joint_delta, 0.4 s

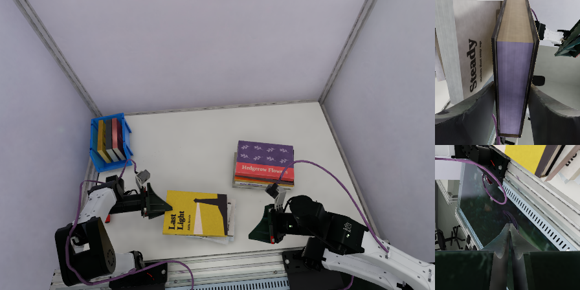R joints 57 32 41 -38 -14 54, 60 -84 227, 25 84 -49, 34 -55 -77, 0. L joints 12 83 43 -63 74 19, 183 183 157, 15 -95 -27, -4 -28 96, 33. Camera -101 14 976, 54 -2 -84, -7 -100 -2

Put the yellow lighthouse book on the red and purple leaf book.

R500500499500500500500 L502479523439546492467
